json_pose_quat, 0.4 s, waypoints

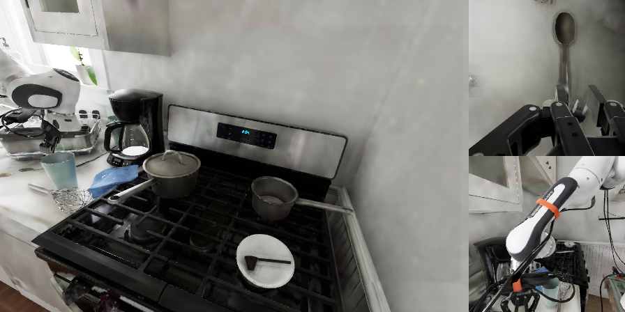R 437 319 77, -20 39 -90, 73 67 13, 26. Camera 123 -601 480, 83 34 -44, 42 -90 11
{"arm": {"position": [0.437, 0.319, 0.077], "rotation": [0.171, -0.378, -0.898, -0.146], "gripper": 0.026}}

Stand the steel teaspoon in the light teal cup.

{"arm": {"position": [0.429, 0.340, 0.009], "rotation": [0.202, -0.351, -0.911, -0.078]}}
